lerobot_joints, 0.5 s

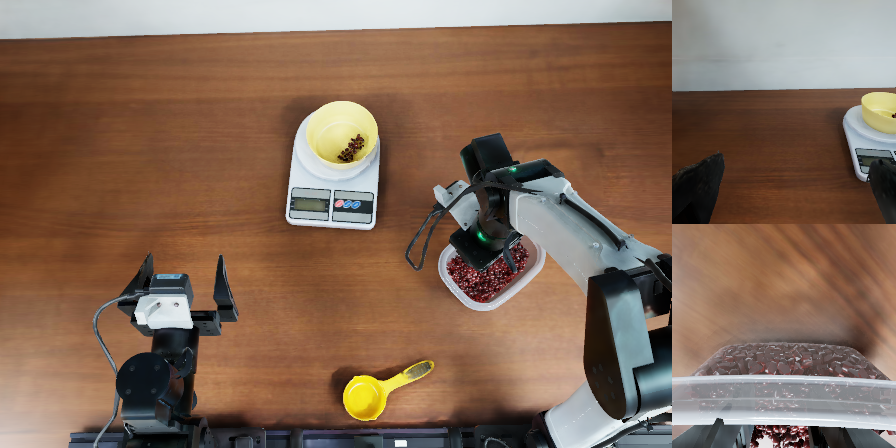R joints 13 103 63 -51 0 -24, 293 -179 49, -2 -1 -100, 61 -79 -1, 28. L joints -1 2 1 -6 -1 1, 244 246 185, 99 1 -13, 1 -100 0, 95. Camera 41 31 905, 34 2 -94, -1 -100 -2
{"right_j1.pos": 13.3, "right_j2.pos": 102.8, "right_j3.pos": 62.5, "right_j4.pos": -51.3, "right_j5.pos": 0.1, "right_j6.pos": -23.6, "right_grip.pos": 30, "left_j1.pos": -1.0, "left_j2.pos": 1.6, "left_j3.pos": 1.2, "left_j4.pos": -6.5, "left_j5.pos": -0.7, "left_j6.pos": 1.3, "left_grip.pos": 100}

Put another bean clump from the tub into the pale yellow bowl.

{"right_j1.pos": 13.3, "right_j2.pos": 101.1, "right_j3.pos": 65.1, "right_j4.pos": -53.8, "right_j5.pos": 0.0, "right_j6.pos": -23.2, "right_grip.pos": 13, "left_j1.pos": -1.0, "left_j2.pos": 1.6, "left_j3.pos": 1.2, "left_j4.pos": -6.5, "left_j5.pos": -0.7, "left_j6.pos": 1.3, "left_grip.pos": 100}
